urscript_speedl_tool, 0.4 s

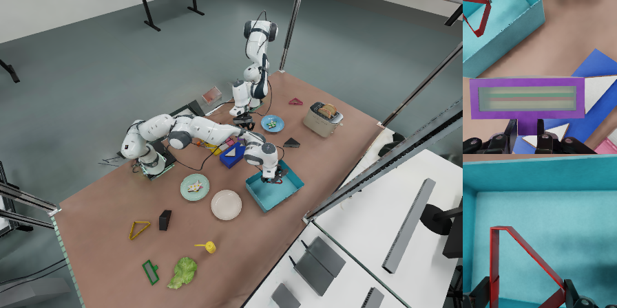R 266 1081 526, 22 98 1, -82 19 -54, 76. L 110 975 811, 19 92 -33, -97 22 5, 22. Camera 1204, 0 83 55, 100 0 0

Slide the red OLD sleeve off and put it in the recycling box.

speedl(in_tool([-0.025, 0.027, 0.153, 0.00, -0.01, 0.00]), a=5) # right
rq_move(146) # right
speedl(in_tool([-0.001, 0.002, 0.002, -0.01, 0.00, 0.00]), a=5) # left
rq_move(255) # left
